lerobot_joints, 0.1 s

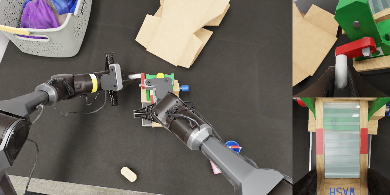R joints 48 110 -83 -14 55 42, 327 -30 124, 29 4 -96, 17 -98 1, 59. L joints -8 119 -63 76 -43 -7, 442 78 103, 46 -75 -47, -84 -19 -51, 13. Camera 85 -12 854, 36 4 -93, 12 -99 0
{"right_j1.pos": 48.1, "right_j2.pos": 110.4, "right_j3.pos": -83.0, "right_j4.pos": -13.7, "right_j5.pos": 55.2, "right_j6.pos": 42.4, "right_grip.pos": 59, "left_j1.pos": -8.1, "left_j2.pos": 118.9, "left_j3.pos": -62.6, "left_j4.pos": 76.3, "left_j5.pos": -43.1, "left_j6.pos": -7.4, "left_grip.pos": 13}

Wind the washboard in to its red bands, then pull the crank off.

{"right_j1.pos": 47.8, "right_j2.pos": 111.1, "right_j3.pos": -84.3, "right_j4.pos": -13.0, "right_j5.pos": 55.7, "right_j6.pos": 41.6, "right_grip.pos": 48, "left_j1.pos": -8.1, "left_j2.pos": 120.9, "left_j3.pos": -59.9, "left_j4.pos": 73.0, "left_j5.pos": -43.7, "left_j6.pos": -2.1, "left_grip.pos": 0}
